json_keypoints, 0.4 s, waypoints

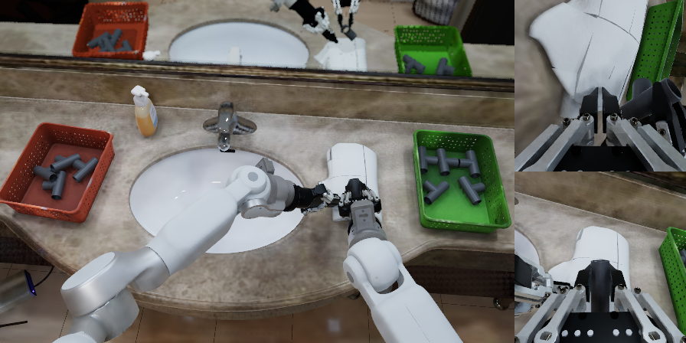R 647 -201 100, 89 -1 -45, 11 -97 22, 23. L 631 -180 40, 32 -76 -56, 22 -52 83, 6. Camera 63 -14 1001, 55 5 -83, 8 -100 0
{"right": {"points": [540.2, -200.5, 154.3, 644.9, -180.4, 95.1, 649.4, -222.0, 104.6]}, "left": {"points": [592.2, -88.2, 107.5, 633.5, -186.6, 50.9, 627.8, -172.8, 29.0]}}

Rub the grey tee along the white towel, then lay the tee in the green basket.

{"right": {"points": [563.8, -204.3, 132.4, 668.8, -189.2, 73.6, 672.3, -223.5, 81.7]}, "left": {"points": [590.5, -87.1, 96.3, 630.9, -184.7, 37.9, 625.2, -170.9, 16.7]}}
